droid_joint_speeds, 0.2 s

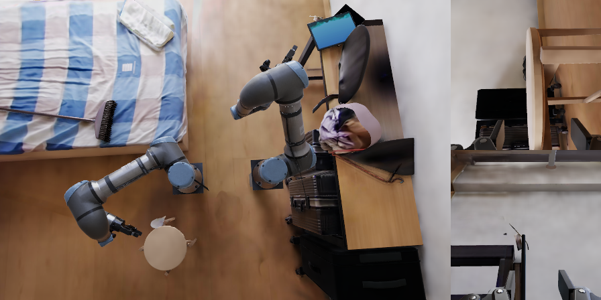R joints -70 -133 -128 81 35 269, 598 -364 737, 82 -57 0, 0 1 100, 48. L joints 30 -171 -77 -108 148 -87, -300 539 308, -47 -88 -4, 2 3 -100, 70. Camera -112 16 2006, 17 -1 -99, -5 -100 0

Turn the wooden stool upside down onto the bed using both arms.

[0.00, 0.00, 0.00, 0.00, 0.00, 0.00, 0.45, 0.00, 0.03, -0.04, 0.06, 0.01, 0.03, 0.20]
